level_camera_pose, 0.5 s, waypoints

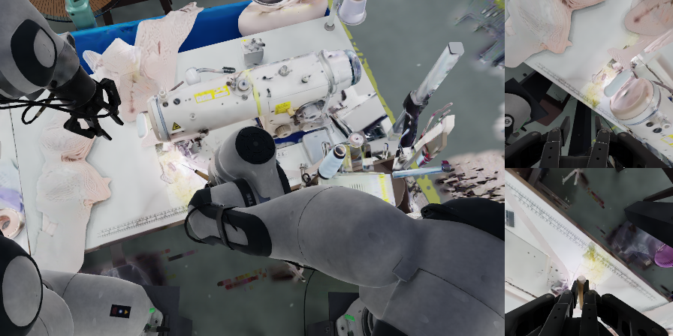R -76 983 362, -26 95 16, -53 0 -85, 12. L -293 850 433, 31 93 -18, 51 0 86, 40. Camera 1139, 2 93 37, 100 -2 0
R481746340474595516447500415012 L427713358531593482551500586040

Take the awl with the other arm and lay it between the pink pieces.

R467730335471595511463500407000 L452717343540590484538500593040
